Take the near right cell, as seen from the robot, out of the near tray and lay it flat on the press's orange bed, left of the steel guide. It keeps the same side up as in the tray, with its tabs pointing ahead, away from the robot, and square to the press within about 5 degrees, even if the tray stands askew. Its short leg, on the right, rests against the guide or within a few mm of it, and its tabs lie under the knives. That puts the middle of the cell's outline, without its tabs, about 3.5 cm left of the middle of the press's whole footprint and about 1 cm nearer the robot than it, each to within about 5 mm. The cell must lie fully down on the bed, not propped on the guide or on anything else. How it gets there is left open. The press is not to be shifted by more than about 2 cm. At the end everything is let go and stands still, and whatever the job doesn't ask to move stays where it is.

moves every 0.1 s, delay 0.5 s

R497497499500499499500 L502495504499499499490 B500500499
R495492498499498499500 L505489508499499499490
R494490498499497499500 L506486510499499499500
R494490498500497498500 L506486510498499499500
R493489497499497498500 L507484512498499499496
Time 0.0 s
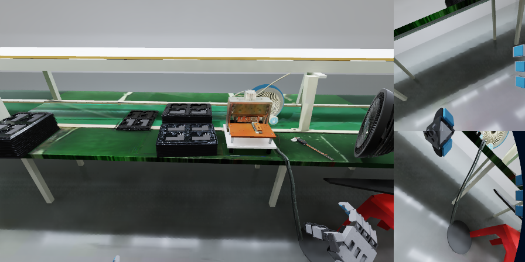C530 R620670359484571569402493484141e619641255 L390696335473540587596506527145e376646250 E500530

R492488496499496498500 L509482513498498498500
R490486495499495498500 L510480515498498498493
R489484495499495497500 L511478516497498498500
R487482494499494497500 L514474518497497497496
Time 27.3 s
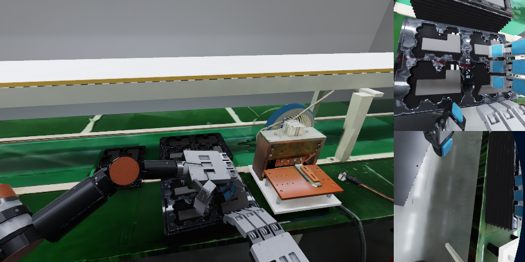C530 R531639312487598518474514404140e615640224 L510620349479597514566503575078e405597305 E500530

L500500497
hold
L500500498
L501500498
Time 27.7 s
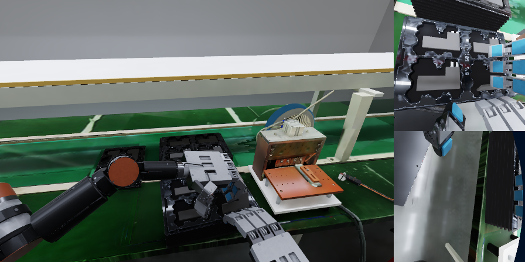C530 R531639312487598518474514404140e615640224 L511619347479597514566503575077e405596305 E500530

L501501498
L500501497
L500501497
L500501498
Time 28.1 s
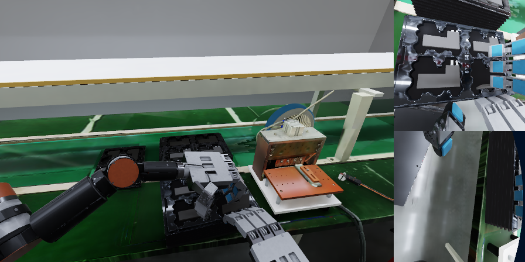C530 R531639312487598518474514404140e615640224 L511619346479597514566503575077e405596305 E500530

L500501498
L501501497
L501501498
hold
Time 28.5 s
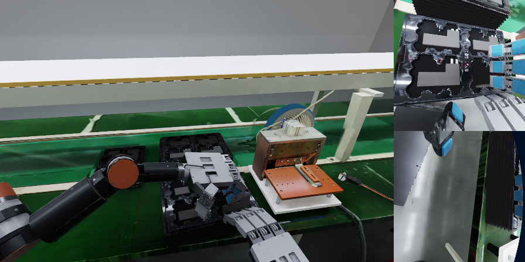C530 R531639312487598518474514404140e615640224 L511619345479597514566503575077e405596305 E500530

hold
hold
hold
L499499500
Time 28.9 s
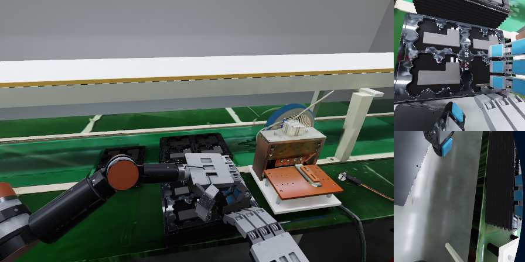C530 R531639312487598518474514404140e615640224 L512619345479597514566503575077e405596305 E500530

L499497500
L500495500
L500493500
R503494500499498500489 L491488498
R506487501499496500489 L482483496
R509481503499495499495 L462481493e470506503
R511477505499494498500e494500496 L446480489e459512501
R512470508498491499488e498491502 L444485488
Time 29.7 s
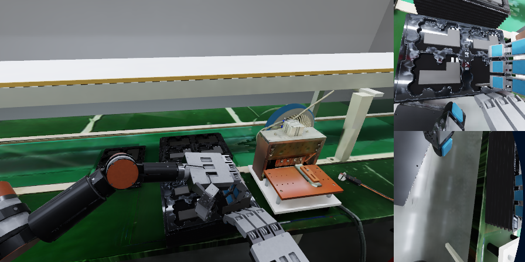C530 R531639312487598518474514404140e615640224 L511618344479597514566504575077e404596306 E500530

R512468511500491501490 L448489487
R508476507499494500500 L470493492e475497488
R510482514500493499474e520477518 L474495493e480499485
R506483511499493499474e526478526 L483496493
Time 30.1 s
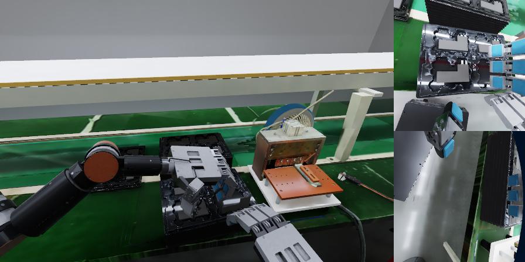C530 R534633313489598516481513403126e615640223 L499610341479597514567504574077e395595307 E500530

R506490504497497496500 L494498499
R507483510498493498500 L483496493
R507482510498493498500 L483496493
R508478530497490494473e547459575 L483498494
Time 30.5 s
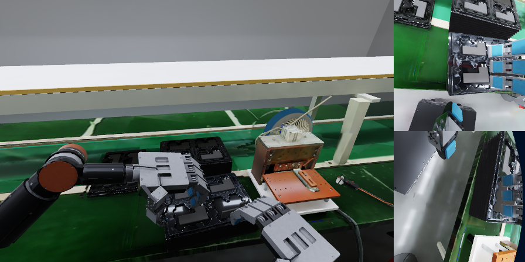C530 R539631316488598513492512401099e615641221 L482614336479597515568503574077e380604305 E500530

R507473550496484493473e560445615 L478497491
R507478556500487493494 L479498492
R500490550500490495495 L483500495
R494498539499493497490 L491500497
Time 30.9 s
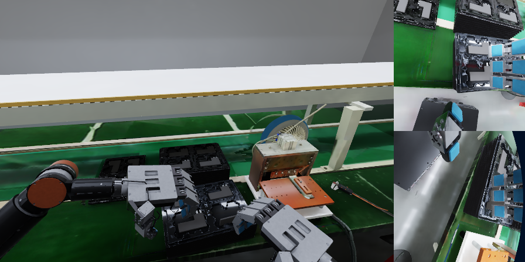C530 R541634320490599508504508400083e629637239 L474622333479597515567503575077e371609297 E500530

R492501532500497498500 L498500499
R490505523500498499500 Le493491504
R491506517499498499500e493490517 Le492490504
R492506513e495492513
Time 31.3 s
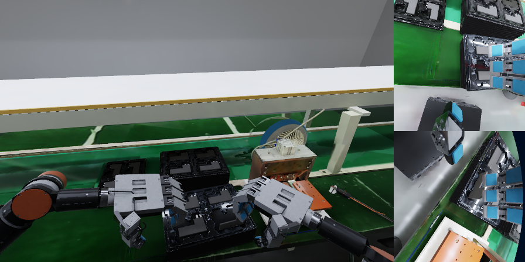C530 R542634338496600501523502403051e643629269 L467628330479597514566504575077e365613293 E500530

R494505511501498499500
R496503505
hold
hold
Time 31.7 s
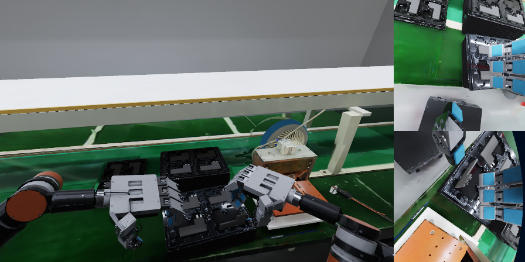C530 R539636350498600500529500404041e642621282 L466628330479597514566504575077e362612293 E500530

hold
hold
hold
R498504502499499499500
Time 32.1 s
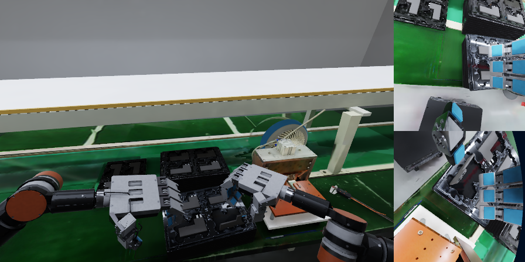C530 R537637354499600500531500405041e640619285 L466628330479597514566504575077e361611293 E500530

R497507503499498499500
R498512502
R499517501
R500518500
R500516499
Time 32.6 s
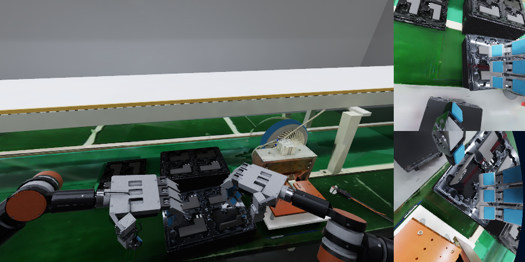C530 R536638354500600500531500405041e640619285 L466628330479597514566504575077e361611293 E500530

R500513499
R500510500
R500507500
R500505500
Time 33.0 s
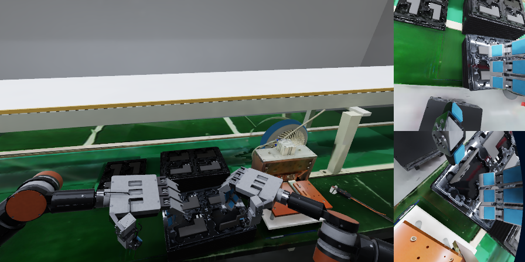C530 R536643355500600500533500405041e638621284 L466628330479597514566504575077e361611293 E500530

R500503500500500500460
R500501500500500500460
hold
hold
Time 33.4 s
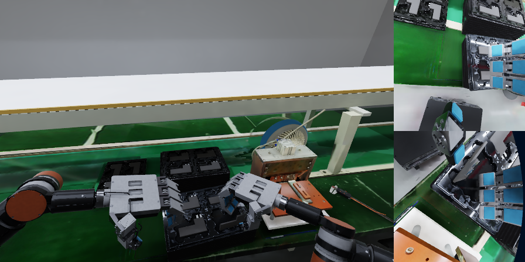C530 R536649355500600499533499405042e636624281 L466628330479597514566504575077e361611293 E500530

hold
hold
hold
hold
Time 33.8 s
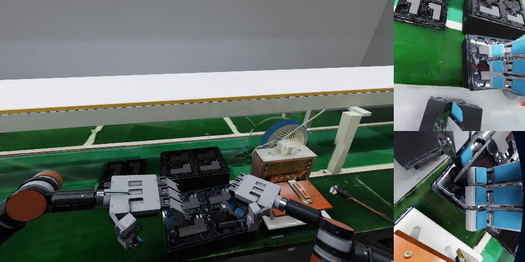C530 R536650355500600499533499405000e636625281 L466628330479597514566504575077e361611293 E500530

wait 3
R500495500
R500490500
R500486500
R500485500
R506480501
R511475501
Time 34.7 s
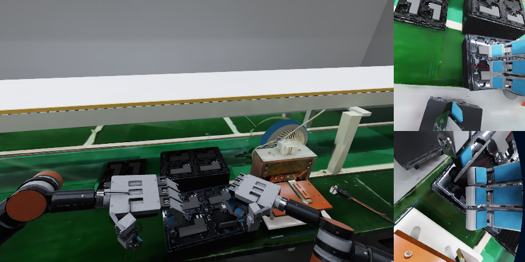C530 R536649355500600499532499405000e636624281 L466628330479597514566504575077e361611293 E500530

R531475503501501500500
R549477505501502500500
R556488506500503499500
R556497506
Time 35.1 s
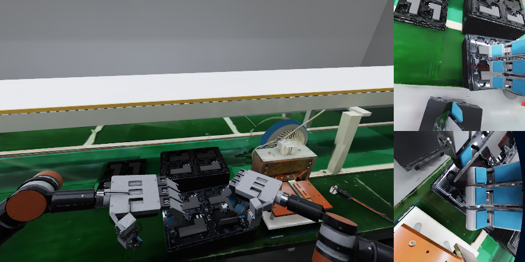C530 R536642354500600499532499405000e641619284 L466628330479597514566504575077e361611293 E500530

R555501505500503500500
R555501505500503500500
R549501504
R544501505500502499500
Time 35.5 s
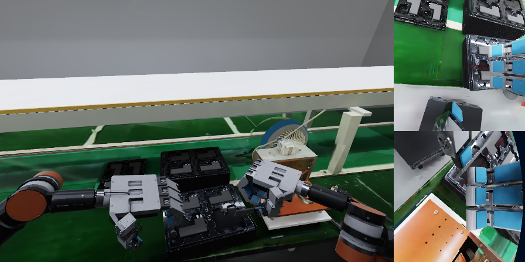C530 R554634356500600500530500405000e654611282 L466628330479597514566504575077e361611293 E500530

R536502504
R529502503500502500500e508499487
R522501502e505502490
R518502502
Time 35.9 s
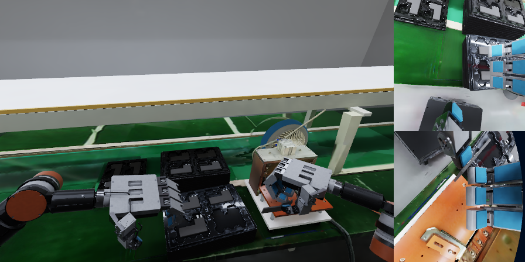C530 R573634357500600500528500404000e665606275 L466628330479597514566504575077e361611293 E500530

R510500501
R503500500
hold
hold
